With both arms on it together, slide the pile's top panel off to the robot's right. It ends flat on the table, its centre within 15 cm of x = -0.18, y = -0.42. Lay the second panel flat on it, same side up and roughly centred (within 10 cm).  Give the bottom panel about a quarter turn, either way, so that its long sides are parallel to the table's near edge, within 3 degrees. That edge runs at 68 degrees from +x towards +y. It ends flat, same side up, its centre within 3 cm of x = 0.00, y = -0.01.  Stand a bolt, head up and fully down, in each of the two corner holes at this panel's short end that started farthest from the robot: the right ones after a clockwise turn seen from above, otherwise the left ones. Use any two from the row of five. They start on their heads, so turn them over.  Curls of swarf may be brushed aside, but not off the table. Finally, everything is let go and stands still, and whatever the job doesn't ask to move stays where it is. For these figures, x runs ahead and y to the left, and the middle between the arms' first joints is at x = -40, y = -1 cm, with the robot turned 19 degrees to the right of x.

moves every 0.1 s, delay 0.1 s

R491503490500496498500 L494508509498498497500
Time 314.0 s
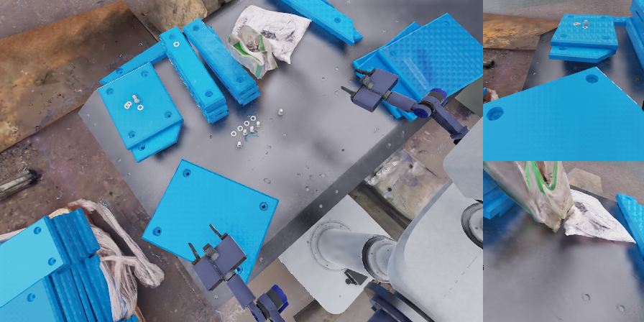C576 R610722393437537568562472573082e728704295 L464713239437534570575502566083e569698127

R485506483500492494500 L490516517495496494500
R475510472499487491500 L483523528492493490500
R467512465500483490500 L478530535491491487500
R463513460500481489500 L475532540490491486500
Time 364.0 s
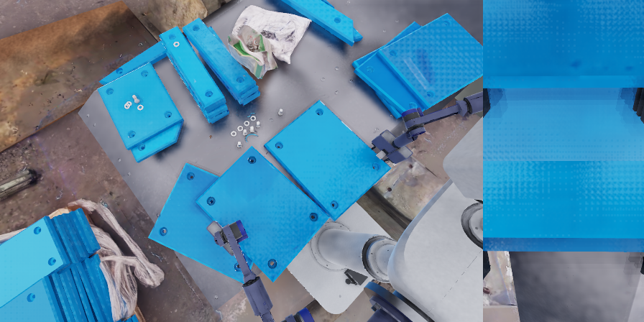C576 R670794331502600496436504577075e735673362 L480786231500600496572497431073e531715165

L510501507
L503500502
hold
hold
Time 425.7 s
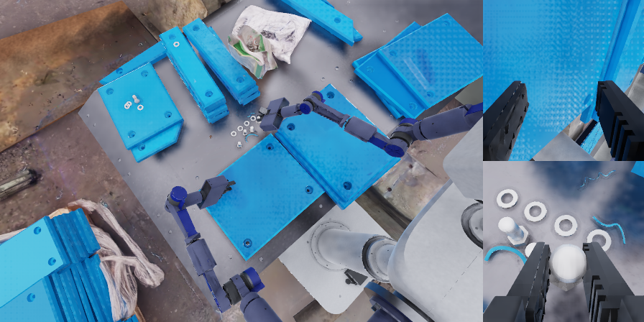C576 R519774371440578518541510591015e639705315 L490764289572559536538423551035e490700196

R502489460479510511490 L523491505509496483500
R503492459478510511490 L523491505508496483500
R503492459478510511490 L522491505509496483500
R503491459478511511490 L522490505509496483500
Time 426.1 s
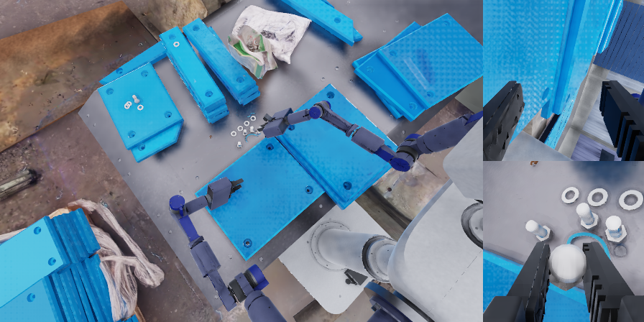C576 R520768352428569502549549572015e644708301 L501760291582530548510408539039e494702197

R503491459478511511490 L520491504508496485500
R503491460477511511490 L518492504507496486500
R502491460477511511490 L515493504506497488500
R502491459478511511490 L513494503505498490500
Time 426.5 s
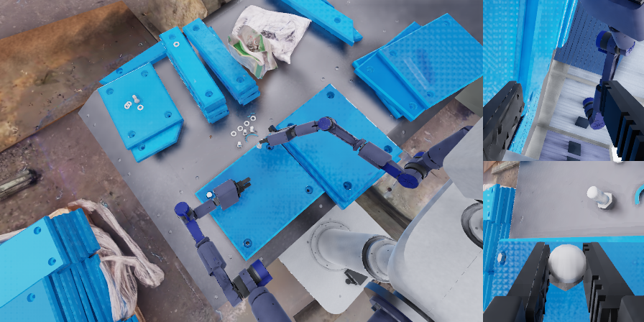C576 R521764337418557494549574546015e648708287 L509757292584508554490405530039e497703200

R503490460478511512490 L509495503504499492500
R503491460478511512490 L506496503503499494500
R503492460477510511490 L503498501501499497500e503501502
R503491460478510511490 Le504503498
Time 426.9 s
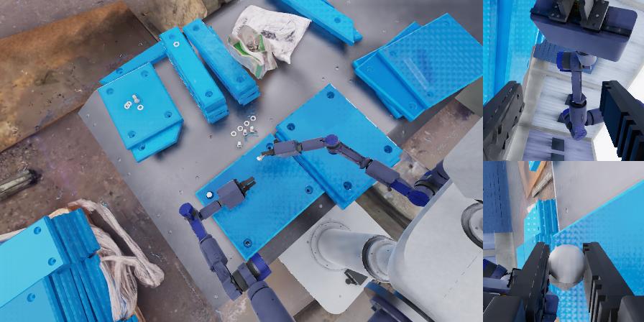C576 R522760321408539493539592510015e653705272 L512756293583496556480405524039e496701204

R502492466481510509490
R502493470483508508490e511493481
R502495478488506506490e513498490
R501497483491504504490
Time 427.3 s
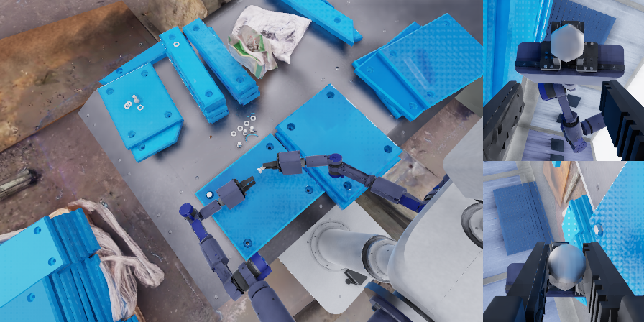C576 R523755307403525496525595480015e656701261 L512755293583496556479405524039e497702204

R500499491495502502490
R500500498
hold
hold
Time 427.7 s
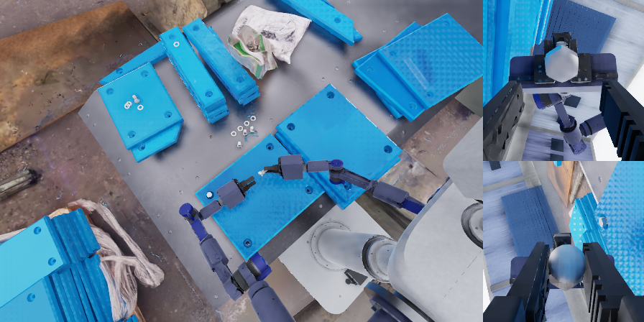C576 R524756304403523498523594473015e657700259 L512755293583496556479405524039e497702204

L508500506
L515500513
L518501514499500501500
L517500513
L510500507500500500461
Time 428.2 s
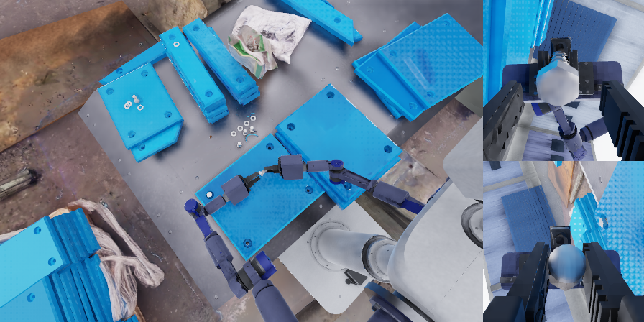C576 R524756304403523498523594473015e657700259 L518755298583497556480405524039e501703205

L502500501500500500461
L499500500500500500475
L500500500500500500478
L500500500500500500478
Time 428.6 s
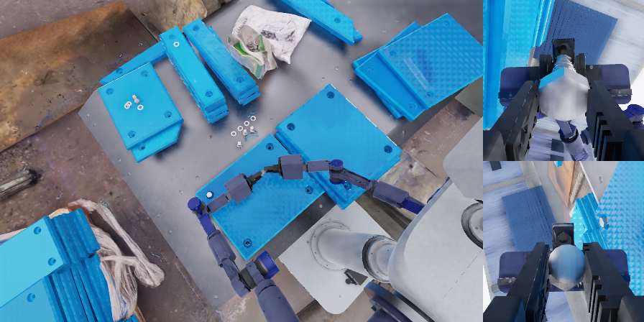C576 R524756304403523498522594473015e657700259 L520755299583497556480405525022e503703206

L500500500500500500478
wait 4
R500500500500500500522
R500500500500500500522
R500499500500500500514
hold
hold
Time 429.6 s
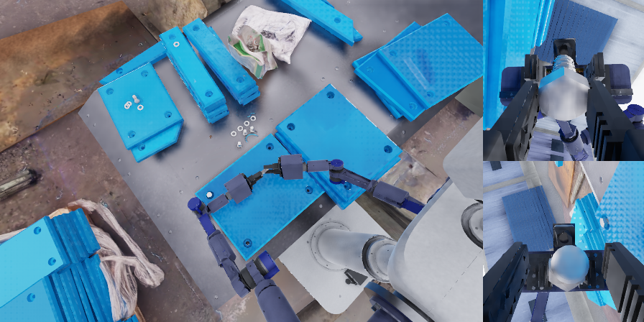C576 R524756304403522498522594473036e657700259 L520755299583497556480405525022e502703205

hold
R511500508 L490501491
R522500517501499500500 L479501482500500501490
R524499517509495498500 L479502470496502508490
R524498514516492496500 L483504462493504515490
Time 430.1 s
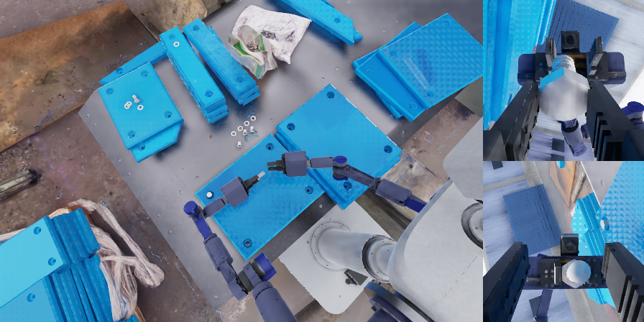C576 R529755308403522497522594476036e661702261 L515755294583500556483405526022e501704201

R521497509521489495509e529514518 L490507456491506520490
R518497505523487495509e528513520 L495510454488507523490
R517496505524487495509 L496510453488507524490
R517496505524487494506 L495509454488507524490
